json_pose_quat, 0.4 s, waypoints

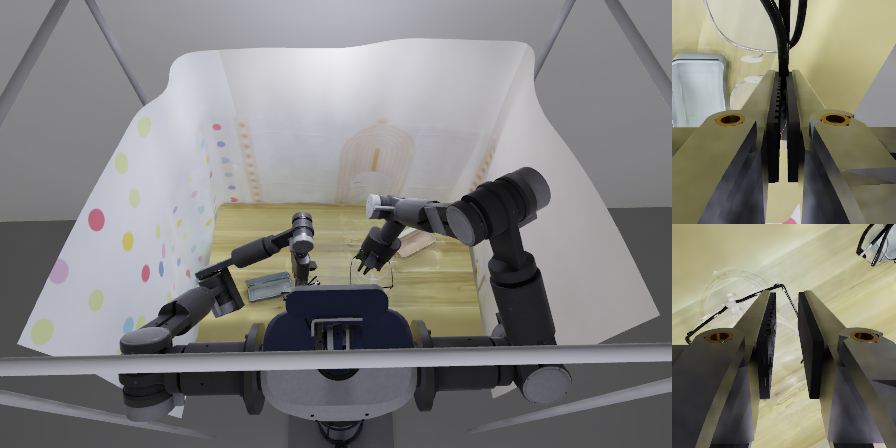R 335 -82 291, -2 25 -97, 46 86 22, 12. L 336 128 144, -20 11 -97, -93 -33 15, 3. Camera -167 0 1419, 51 0 -86, -2 -100 -1
{"right": {"position": [0.335, -0.082, 0.291], "rotation": [0.038, -0.233, -0.964, -0.123], "gripper": 0.012}, "left": {"position": [0.336, 0.128, 0.144], "rotation": [0.014, 0.807, -0.579, -0.113], "gripper": 0.003}}

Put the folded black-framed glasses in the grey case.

{"right": {"position": [0.332, -0.083, 0.290], "rotation": [0.042, -0.230, -0.965, -0.121]}, "left": {"position": [0.335, 0.156, 0.122], "rotation": [-0.090, 0.794, -0.596, -0.076], "gripper": 0.001}}
